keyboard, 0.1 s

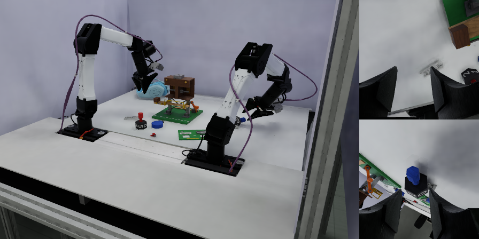R 320 459 1262, -43 83 35, 33 51 -80, 43. L -189 386 1444, 23 94 23, 63 4 -78, 52. Camera 513, 0 36 93, 100 0 0

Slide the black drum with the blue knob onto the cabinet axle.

R> a4 f6 w3 q1 x1
